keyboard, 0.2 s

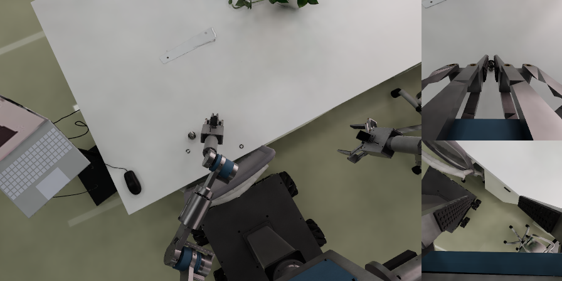R 486 974 149, -14 97 21, 46 -12 88, 93. L 8 1131 271, 6 81 58, 100 -1 -9, 12. Camera 1205, -1 99 15, 100 1 0

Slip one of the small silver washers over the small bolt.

L> d1 f16 x6
